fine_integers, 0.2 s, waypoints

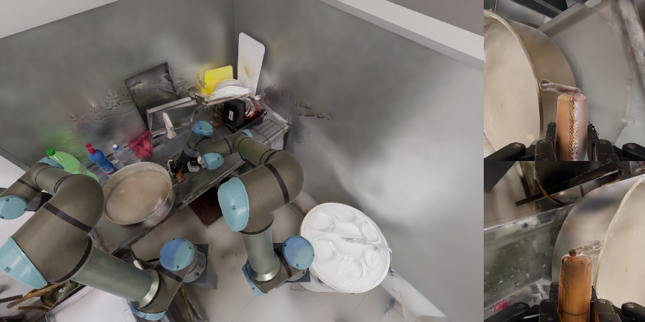R 372 290 140, -23 52 -82, -30 76 57, 26. L 219 672 146, 21 -54 -82, -31 75 -58, 30. Camera -173 -19 1099, 54 0 -84, -1 -100 -1
37247,28976,14008,5506,-28283,-8786,2640,21914,67178,14556,-5612,28427,-9048,3043

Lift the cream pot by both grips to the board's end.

37506,29050,15648,5552,-28367,-8925,1,22023,67409,15940,-5594,28382,-8904,44
